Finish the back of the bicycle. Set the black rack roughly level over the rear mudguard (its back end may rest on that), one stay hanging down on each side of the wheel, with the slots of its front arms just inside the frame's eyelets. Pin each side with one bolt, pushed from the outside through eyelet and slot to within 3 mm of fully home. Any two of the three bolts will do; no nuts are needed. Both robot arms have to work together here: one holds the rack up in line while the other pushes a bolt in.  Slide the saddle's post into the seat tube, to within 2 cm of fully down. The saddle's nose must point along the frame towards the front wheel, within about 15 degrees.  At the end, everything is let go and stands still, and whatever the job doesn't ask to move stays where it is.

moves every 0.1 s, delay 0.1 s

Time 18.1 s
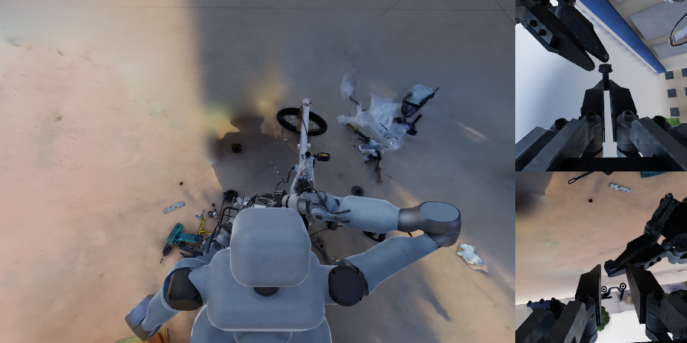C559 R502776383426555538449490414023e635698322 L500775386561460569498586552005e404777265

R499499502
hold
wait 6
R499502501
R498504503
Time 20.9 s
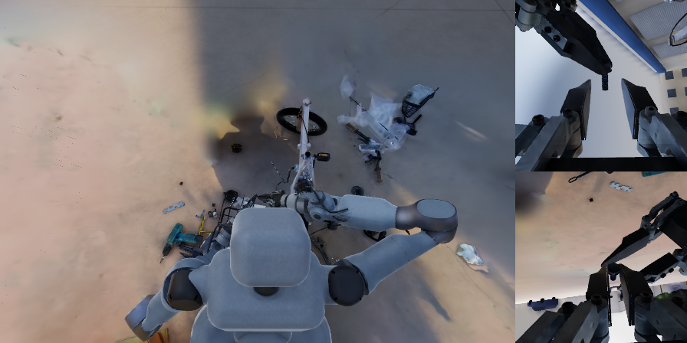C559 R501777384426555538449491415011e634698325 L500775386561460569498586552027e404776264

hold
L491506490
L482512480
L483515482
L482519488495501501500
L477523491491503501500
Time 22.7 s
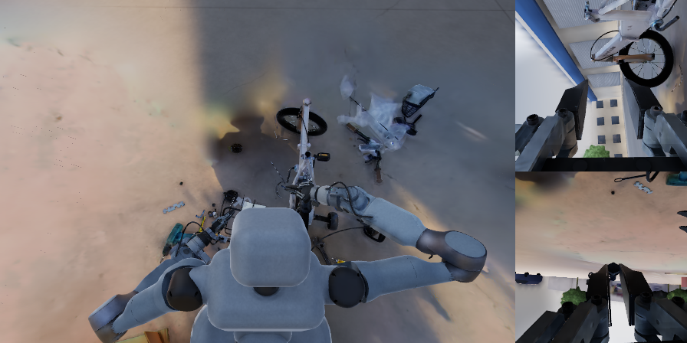C559 R531771393423549542458512410011e643701297 L474804380572496569497600509037e383756263

R536496512505497496490 L481524503489503504540
R536497513505497495490 L481524504489503504530
R538498513505497495490 L482525505489503504518
R537498513504498495490 L482525505489502504508
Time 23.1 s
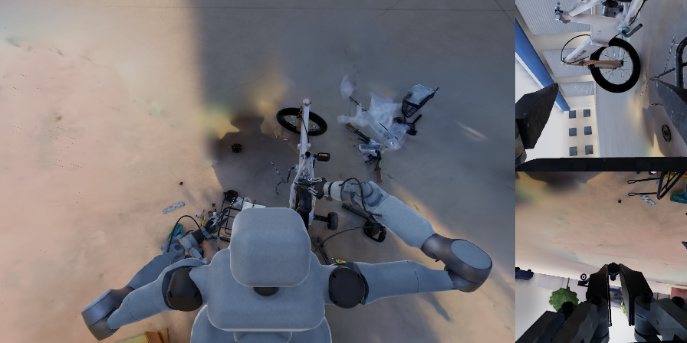C559 R545771397424551541464521409011e644702292 L467814380575511565492599493086e379751266

R538501513503498494490 L482526505489502504500
R538503512504497493490 L483528505489502504500
R537505512504497493490 L484527506489502504500
R535510510502497493490 L489528508489502504500
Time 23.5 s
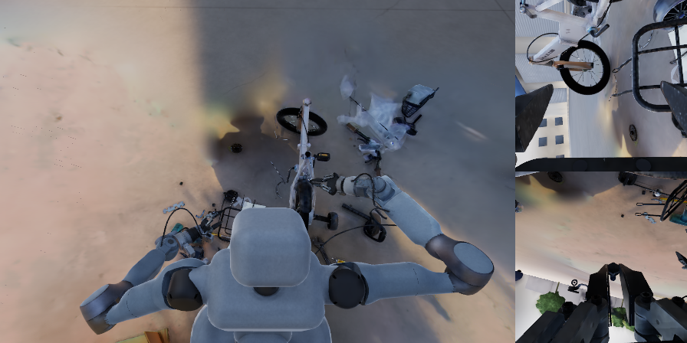C559 R559772401427555540472529408011e644702290 L460824382576525560487596477090e378750270

R535514509501497492490 L493529511489502504500
R533516508501497492490 L496528511489501503500
R530521506500498492490 L507523513489501503500e504509522
R527525504500497492490 L517520515489501503500e505511525
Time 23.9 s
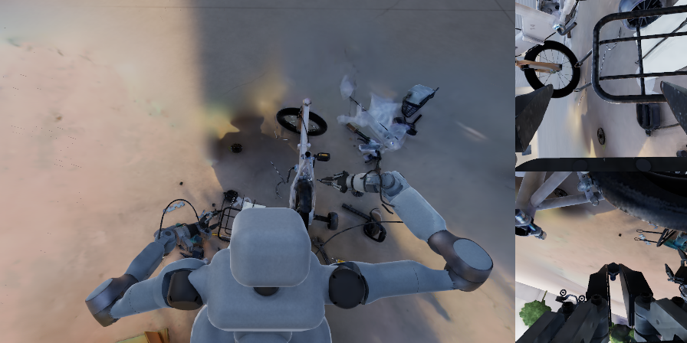C559 R572777404431562538480534408011e644702292 L458836386576539552481590461091e379754276

R524526502499497492490 L521515516491501502500
R517518501499499495490 L514510511494501501500
R513514500499499496490 L506504504
R512515500498499495490
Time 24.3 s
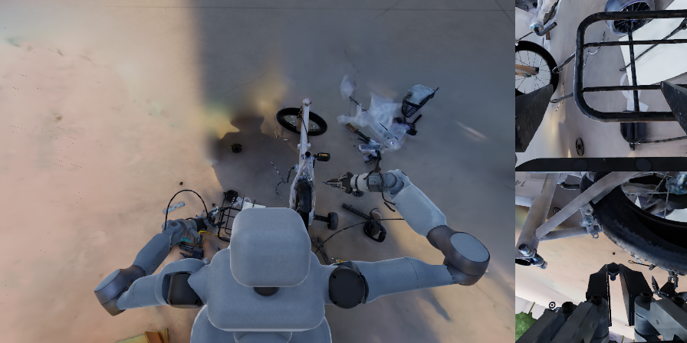C559 R580785405436568536486535407011e644700296 L464841391575546546478585452091e382758283

R512514500498499495490 Le496494506
R510512500499499496490 Le495492507
R509511499
R506509500499499498490
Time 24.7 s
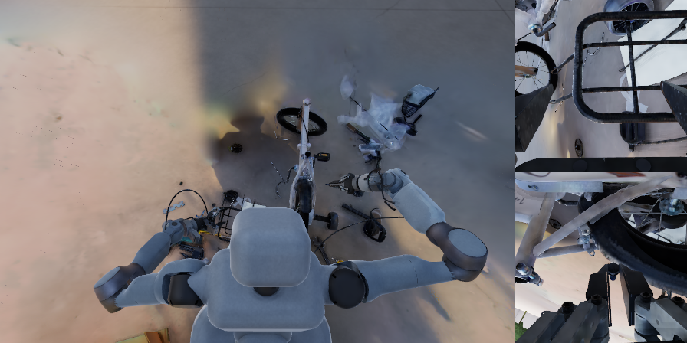C559 R583790406439572534489535407011e643700299 L464842391576547546478585452091e381757285

R506508500
R506507500499499498490
R507508499499500497490
R505507499 Le495492507
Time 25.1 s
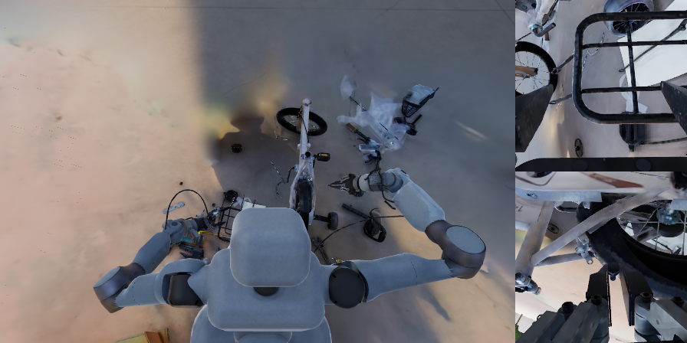C559 R586792406441574532491534406011e643699300 L464842390576546546478584451091e381757285

R503504499 Le495493506
R501503499
R501502499
R501502499
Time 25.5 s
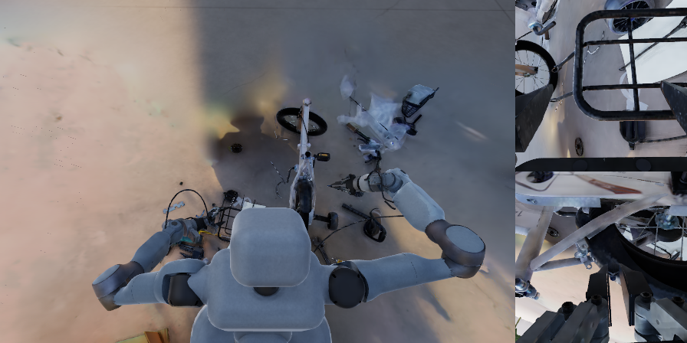C559 R586793406442575532492534406011e643699301 L464842391575547546478584451091e380755286

hold
hold
hold
hold
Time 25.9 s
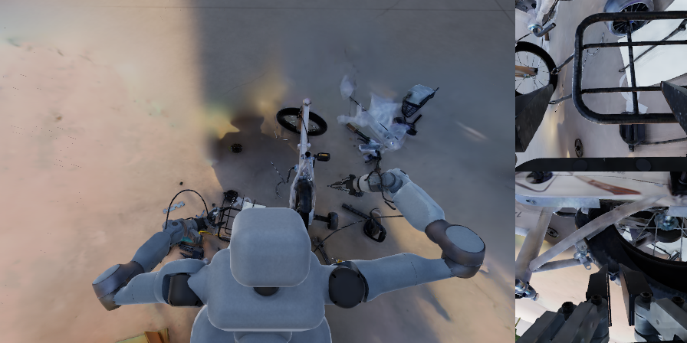C559 R587794406442575532492534406011e643699301 L464842390576546546478584451091e380755286

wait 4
R494502509500500499490 L508504505
R488504518 L517509510
R485504520499500498490 L520511511
R490505516 L515509508
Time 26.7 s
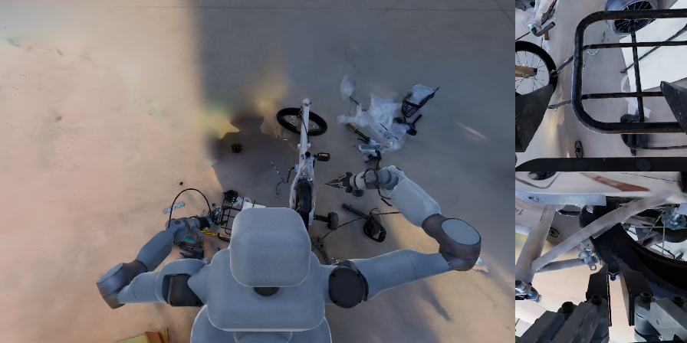C559 R583795410443575532492534406011e641698306 L468844393576546546478585451091e382758288

R492503514 L509508507
R496502508 L506504503
R496501507 L504503501e500499507
R496500508 L503503501e499498507
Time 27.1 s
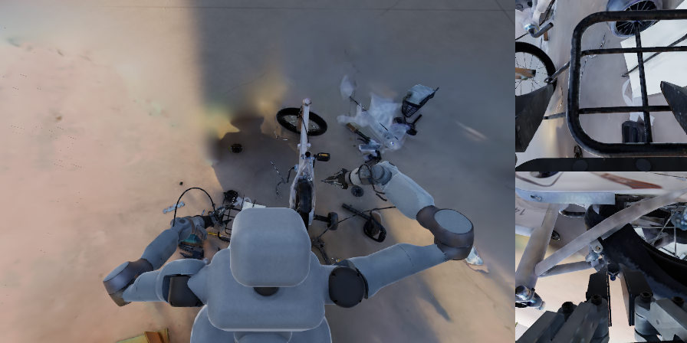C559 R580796414443576531492533406011e639696313 L471846395576546546478585451091e385762290

R495500508 L503503501
R496500508501500499490 L502502502
R496501507 L504502502
R495500507 L504502501
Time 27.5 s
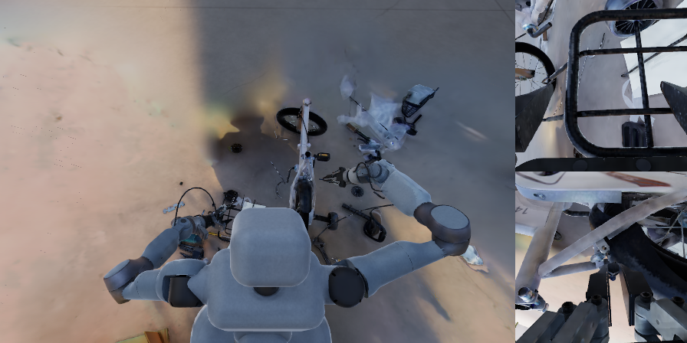C559 R579797417444576532493534406011e638696315 L472846396575546546478585452091e385761292

R496500506 L504502500
R498499505 L502502500500500500460
R499499502 L502501500500500500460e499498504
R499499501 L501501500500500500460e499498504
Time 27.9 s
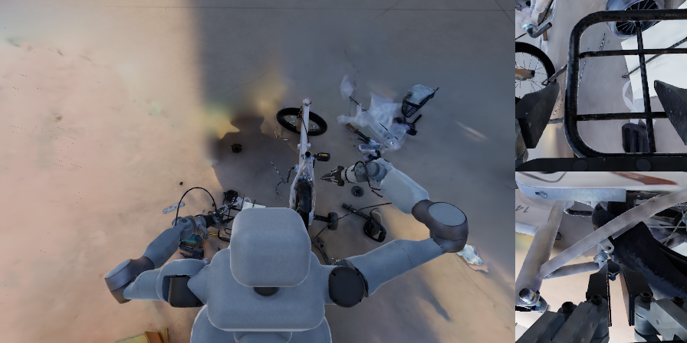C559 R578797418444577532493534406011e637696317 L473847396575546546478585451074e385762292

R499499501 L501500500500500500460
L501500500500500499460
L501500500500500499460
hold
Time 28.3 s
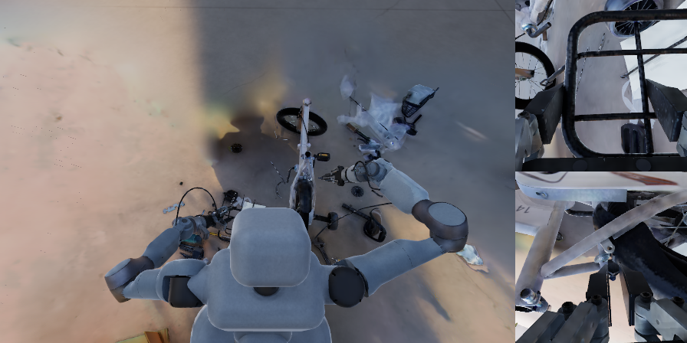C559 R578797419444577532493534406011e637696317 L473847396576546546478585451067e385761293

hold
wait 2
L501480500
L501461500
L501447501
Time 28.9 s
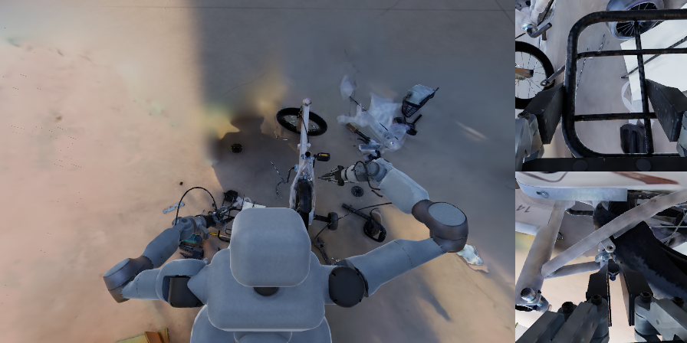C559 R578797419444576532493534406011e637696317 L473844396575547546478584450067e383759292

L502444503
L506446501498501499490
L508447502495501499490
L513446505490500497490
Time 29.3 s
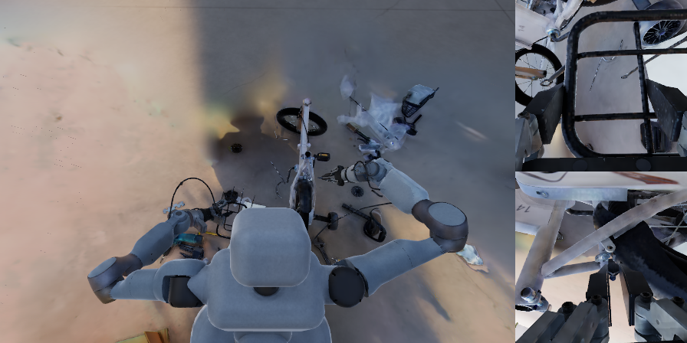C559 R578797419444576532493534406011e637696317 L473825396575548544479582447067e377750292

L515446506485500497490
L516445507484500497490
L515445509484500496490
L514446508484500496490
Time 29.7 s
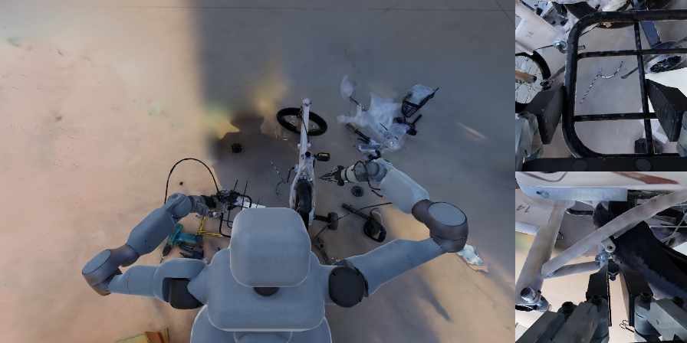C559 R578797419444576532493534406011e637696317 L479806397577555532483567428067e375745297

L514447509484499497490
L515446509484499497490e512508528
L516446509484500496490e515509531
L515447509483499495490
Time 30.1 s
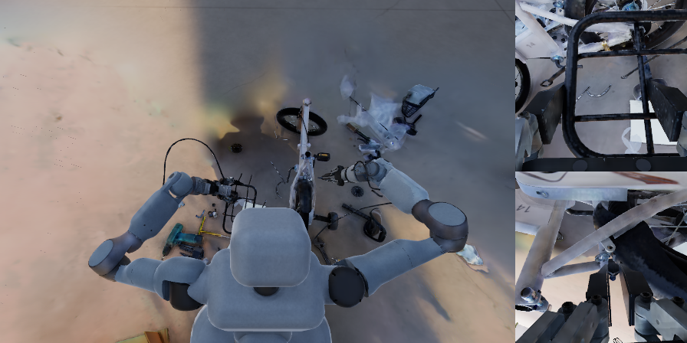C559 R578797419444576532493534406011e637696317 L485787398580558517486546412067e378746308

L512449510483498496490
L513449510483499497490
L514450509483499497490
L517453508483499496490
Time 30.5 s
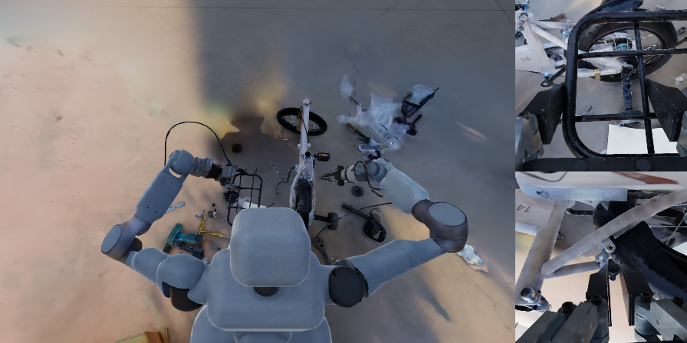C559 R578797419444576532493534406011e637696317 L491768400582557503489521403067e385746322

L518457507482499496490
L524463507483499496490e513478533
L528466507486499497490e512475531
L529478506491500500490
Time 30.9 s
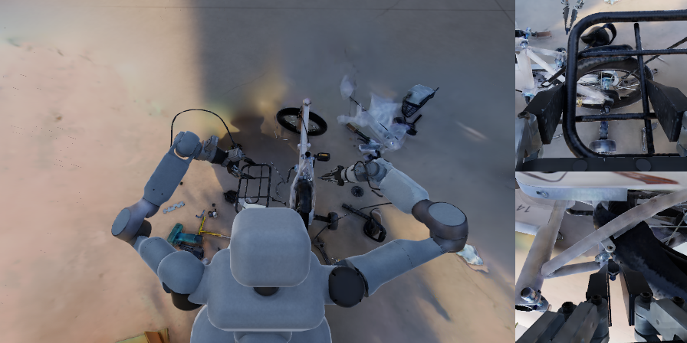C559 R578797419444576532493534406011e637696317 L501752402586551490491496401067e392741336

L533482504495501499490
L530485502497501499490
L530488502498501499490e510485516
L532491502497501499490e511482517
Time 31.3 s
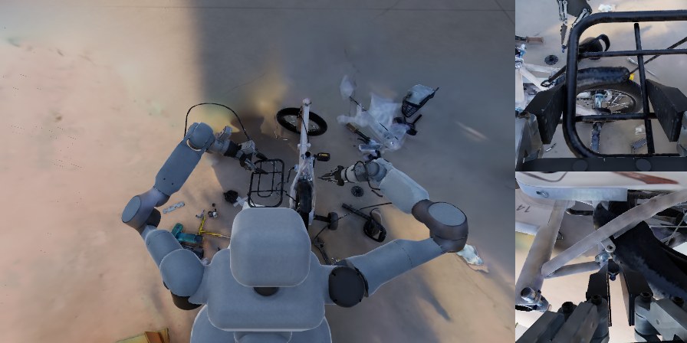C559 R578797419444576532493534406011e637696317 L514746404586549485490488401067e399738346

L534495502497501500490
L521496501
L521495501498501499490
L528495503497500499490e512486513
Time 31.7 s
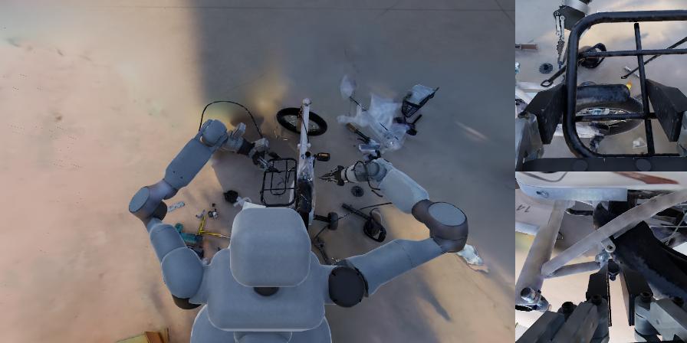C559 R578797419444576532493534406011e637696317 L525745404586549483489485402067e405734352

L537494500497501498490e517483517
L520497501
L519503502499500500490
L527506503498500501490
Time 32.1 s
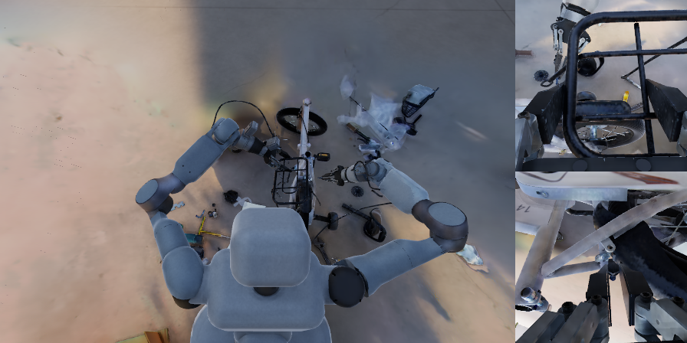C559 R578797419444576532493534406011e637696317 L537744405586547481488482402067e411730357

L529506500e519490513
L524513502501501504490e515483512
L520521505503500508490
L517516501502500506490
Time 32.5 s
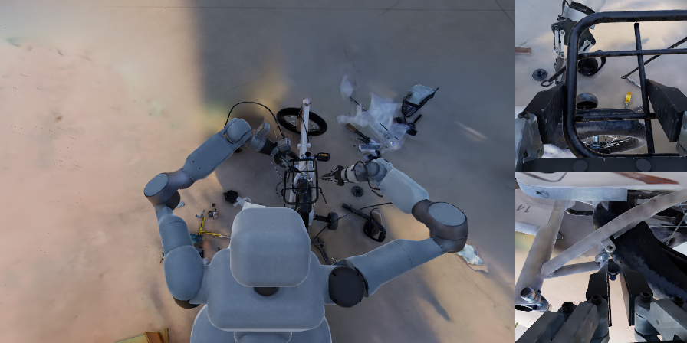C559 R578797419444576532493534406011e637696317 L547750406584551480489481402067e418727361

L514517500502500506490
L513524503503499508490e512484508
L514524500502500507490e512481508
L513525500502501507490
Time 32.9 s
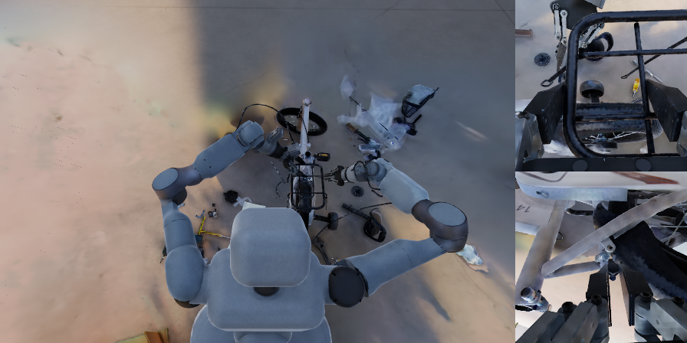C559 R578797419444576532493534406011e637696317 L554760406578561483491483402067e424724365

L513528504503500507490
L513525502503499506490
L508522501501499504490e509490504
L503521501e505489503
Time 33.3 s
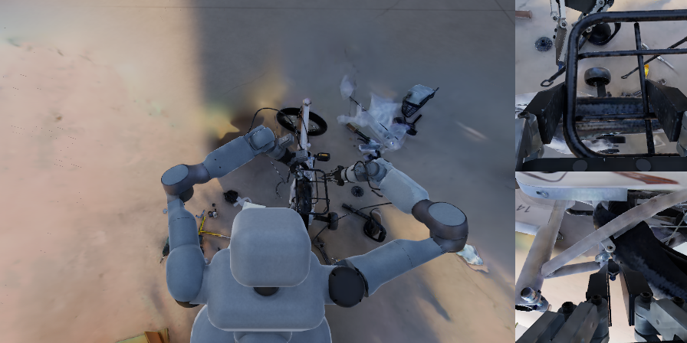C559 R578797419444576532493534406011e637696317 L559771406572568485493486401067e430722367

L500520503
L501510502
L502507500
L501507501e502491502
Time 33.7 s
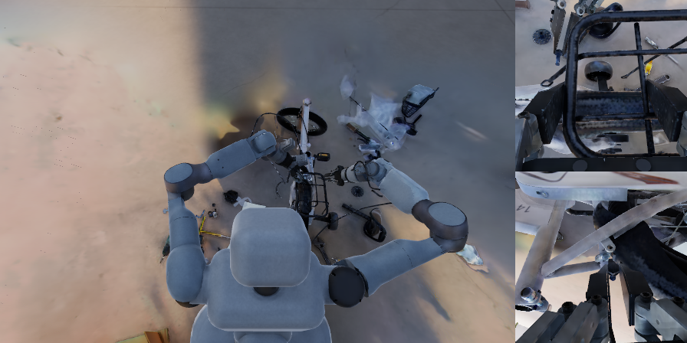C559 R578797419444576532493534406011e637696317 L560778407571569485494486401067e432720368

L500509501e502488502
L499507502
L500504502
L501504501
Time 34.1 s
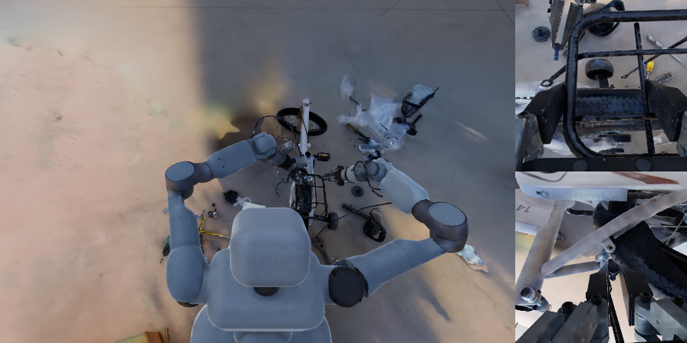C559 R578797419444576532493534406011e637696317 L560782407570569485493486401067e432718368

L501505501e502494501
L501504500e503491502
hold
L500497501
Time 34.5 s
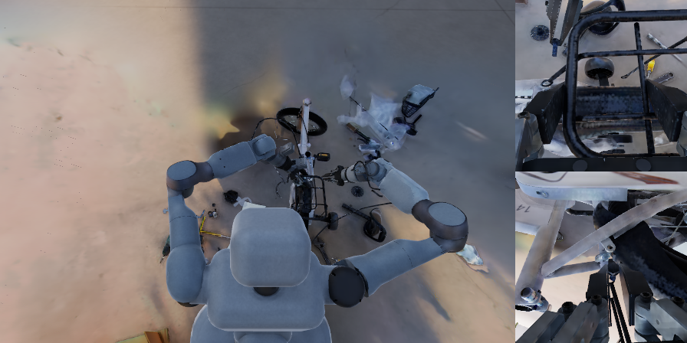C559 R578797419444576532493534406011e637696317 L560785407570569485493486401067e433716369

L501496501
L501496501
L500497501
L500498501
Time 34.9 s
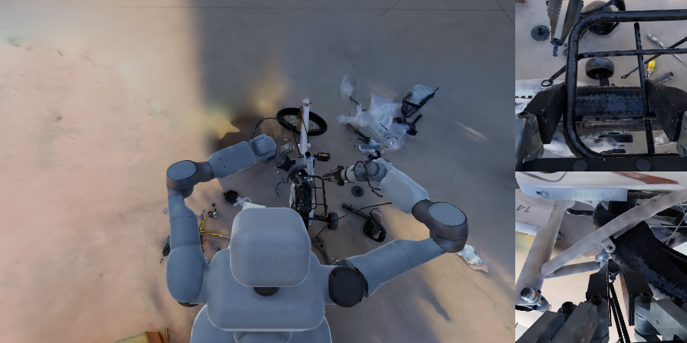C559 R578797419444576532493534406011e637696317 L560784407571569485493486401067e433716369

hold
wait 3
L501507500
L501513500
L501513499
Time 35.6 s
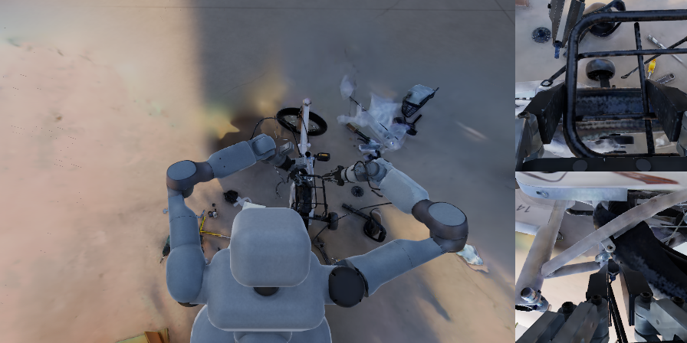C559 R578797419444576532493534406011e637696317 L560785407571568485493486401067e433716369

L501512499
L501510501e507497502
L500509501e506495502
L500508502
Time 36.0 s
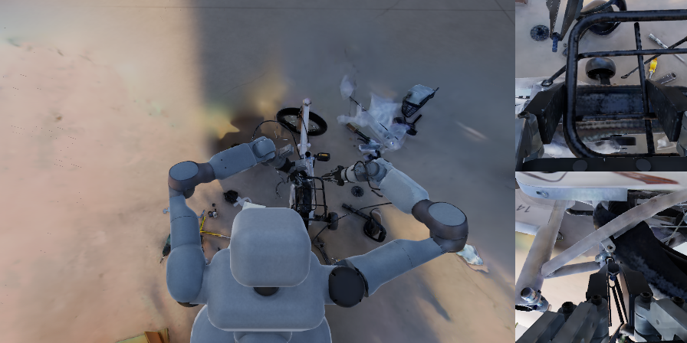C559 R578797419444576532493534406011e637696317 L560789407571568485493485401067e434717369

L501507502
L500508501
L500509500
L500509501
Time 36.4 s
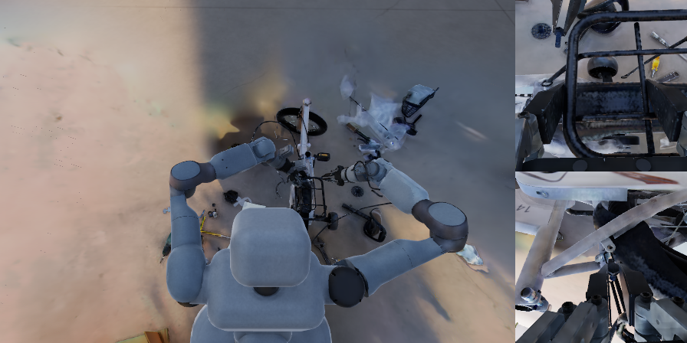C559 R578797419444576532493534406011e637696317 L560791409571568485494486401067e435717369

L501509501
L500506500
L500504499
L500503498
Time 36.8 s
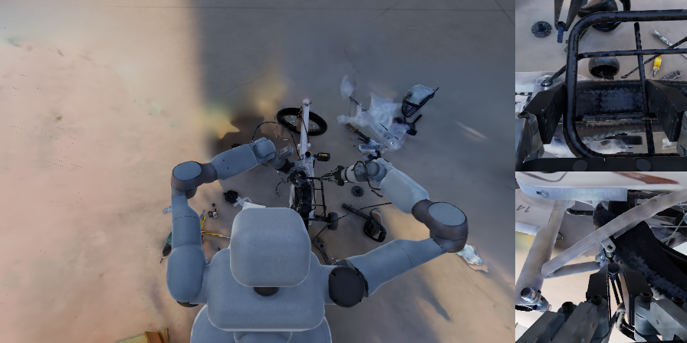C559 R578797419444576532493534406011e637696317 L561793409571569485494486401067e436718369

L500503498
L500502499
L500502499
L500502499
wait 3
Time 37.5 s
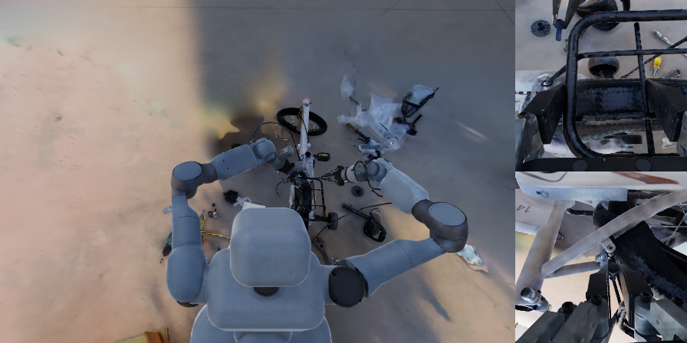C559 R578797419444576532493534406011e637696318 L560793409571569485493486401067e436718369

hold
R500509504 L500499499
R499518507 L499498499
R500522507
R502521505 L499499501
R502516504 L499499502
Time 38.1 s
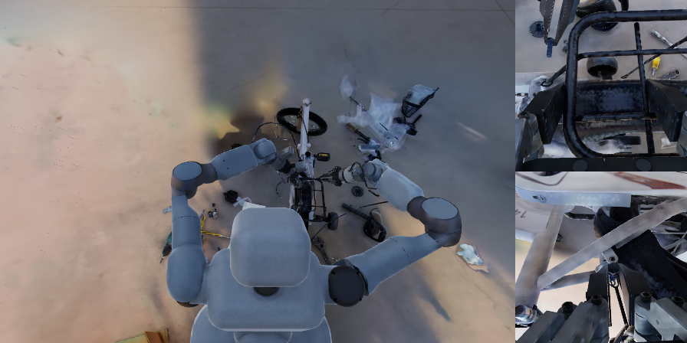C559 R576803421444576532493534406011e635697322 L561793408571569485493486401067e436718369

R501513504 L499499502
R501510504 L499499502
R501509502
R501508502 Le503495501
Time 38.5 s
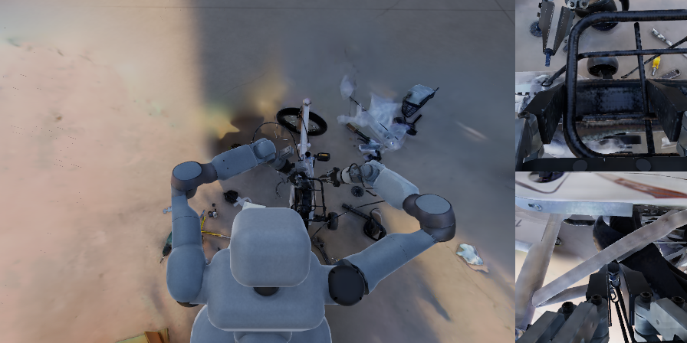C559 R576808423444576532493534406011e633699326 L561793408571569485493486401067e436718369

R501508502 Le503494501
R498505502
R496502501
R497501500 L501500498
